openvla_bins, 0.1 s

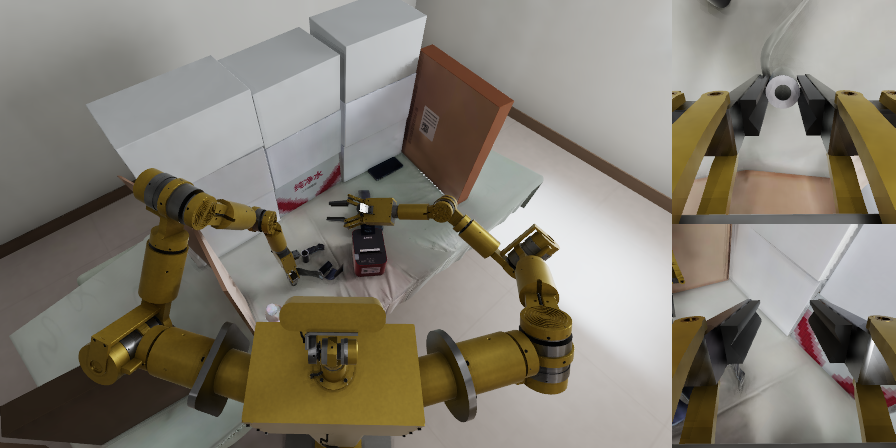R -15 -43 1222, -88 -2 47, 13 -97 22, 43. L -159 191 1265, 5 52 85, 58 68 -46, 25. Camera 1255, -1 -56 -83

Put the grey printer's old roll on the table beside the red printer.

128 128 128 128 128 128 127 129 138 144 129 128 128 48
